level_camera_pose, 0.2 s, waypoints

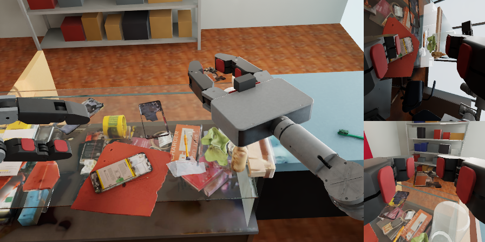R 51 464 667, -41 14 90, 91 0 41, 47. L -269 516 487, 75 51 42, 55 -83 4, 106. Camera 676, -2 71 71, 100 3 0
R513616417459514590591500541047 L433629372575551542555417504106

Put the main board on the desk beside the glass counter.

R516616418459514590591500541046
